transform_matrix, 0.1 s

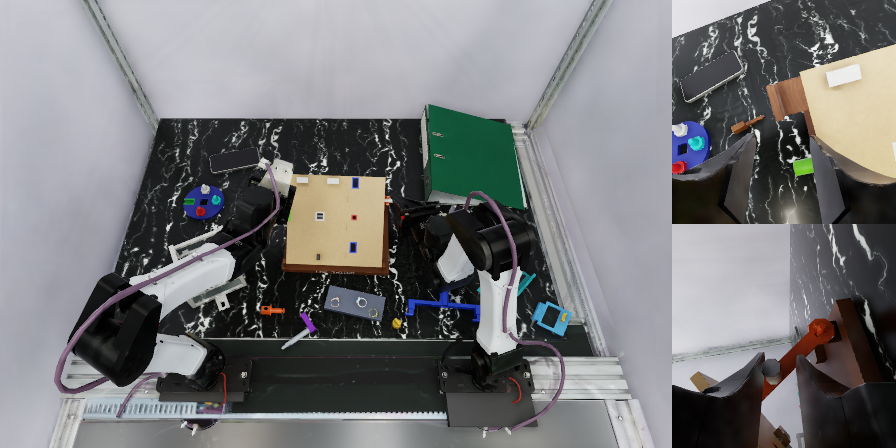R 418 -135 79, 96 24 -16, -17 1 -99, 26. L 375 162 175, 94 -13 -31, -21 -95 -22, 46. Camera -178 10 968, 51 1 -86, 0 -100 -1
right matrix: 0.236 -0.166 0.958 0.418 -0.971 0.009 0.240 -0.135 -0.048 -0.986 -0.159 0.079; gripper: 0.026
left matrix: 0.269 -0.207 0.941 0.375 -0.274 -0.953 -0.131 0.162 0.923 -0.222 -0.313 0.175; gripper: 0.046

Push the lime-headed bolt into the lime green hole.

right matrix: 0.214 -0.151 0.965 0.392 -0.975 0.023 0.219 -0.147 -0.055 -0.988 -0.143 0.090; gripper: 0.025
left matrix: 0.272 -0.371 0.888 0.373 -0.477 -0.853 -0.210 0.168 0.836 -0.366 -0.409 0.173; gripper: 0.048
